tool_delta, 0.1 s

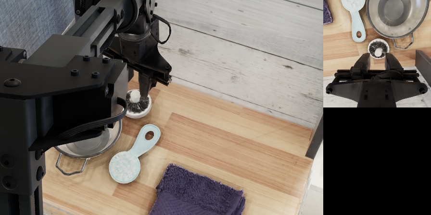R -33 532 438, 1 100 1, -85 0 53, 28. Camera 599, 0 80 59, 100 0 0

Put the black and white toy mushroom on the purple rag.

R504500509501503500499
